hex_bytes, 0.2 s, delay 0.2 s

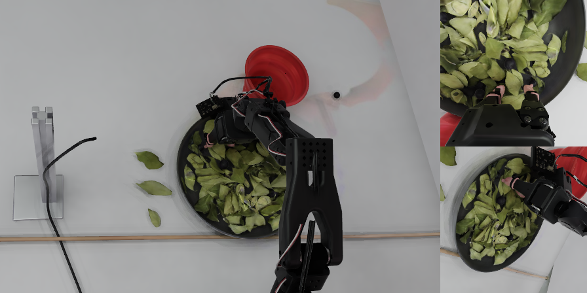R 207 719 351, -4 99 10, -98 -2 -18, 28. Camera 753, 25 87 42, 96 -27 0

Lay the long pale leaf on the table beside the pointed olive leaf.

800800800800808801C02
